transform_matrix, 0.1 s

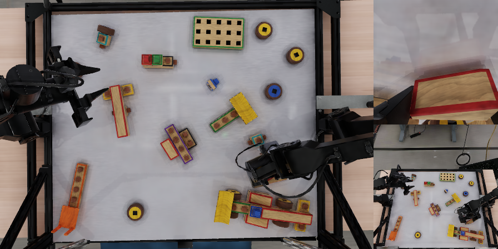R -168 -284 20, -49 -12 -86, 24 -97 -1, 63. L 112 202 205, 31 -73 -61, 92 39 1, 47. Camera 0 -11 858, 0 0 -100, -1 -100 0
right matrix: 0.835 0.244 -0.494 -0.168 0.214 -0.970 -0.117 -0.284 -0.507 -0.008 -0.862 0.020; gripper: 0.063
left matrix: -0.236 0.920 0.312 0.112 0.566 0.392 -0.726 0.202 -0.790 0.005 -0.613 0.205; gripper: 0.047

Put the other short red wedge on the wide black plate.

right matrix: 0.801 0.318 -0.507 -0.166 0.337 -0.940 -0.055 -0.266 -0.494 -0.127 -0.860 0.050; gripper: 0.022
left matrix: -0.106 0.965 0.241 0.110 0.694 0.245 -0.677 0.202 -0.712 0.095 -0.695 0.208; gripper: 0.051
